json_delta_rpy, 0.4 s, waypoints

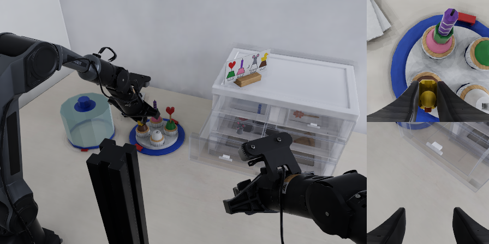R 187 -116 208, 51 50 -71, 70 -72 0, 46. L 442 261 77, 44 -3 -90, -7 -100 0, 16. Camera -199 -140 657, 72 30 -62, 38 -93 0

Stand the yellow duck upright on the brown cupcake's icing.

{"right": {"position": {"x": 0.0, "y": 0.0, "z": -0.1}}, "left": {"position": {"x": 0.1, "y": 0.0, "z": -1.0}, "grip": 0.37}}
